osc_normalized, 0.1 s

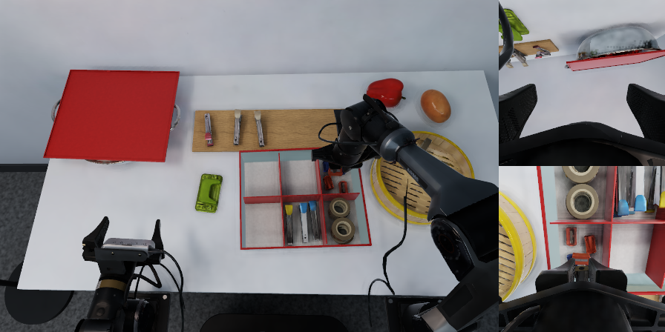R 327 -146 85, 0 0 -100, -3 100 0, 18. L 173 300 145, 93 3 -37, 2 99 12, 100. Camera 10 15 854, 38 6 -92, 2 -100 -5

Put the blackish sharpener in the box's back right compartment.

[-0.004, -0.003, -0.058, -0.001, 0.003, 0.000, 1.00, 0.000, 0.000, 0.000, 0.000, 0.000, 0.000, -1.00]
